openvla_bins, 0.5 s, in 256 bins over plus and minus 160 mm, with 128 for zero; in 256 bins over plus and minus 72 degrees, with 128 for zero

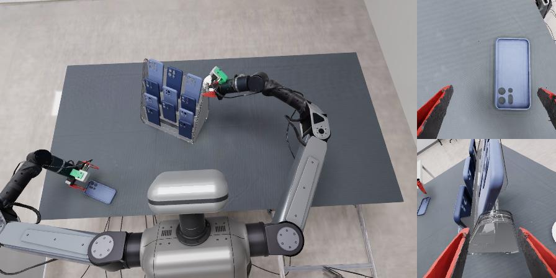R -5 -210 970, -81 1 58, 40 -72 56, 50. L -554 183 1040, 45 47 76, -37 87 -33, 97. Camera 1141, -1 -32 -95

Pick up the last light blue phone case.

128 128 128 128 128 128 99 108 153 140 128 142 125 255
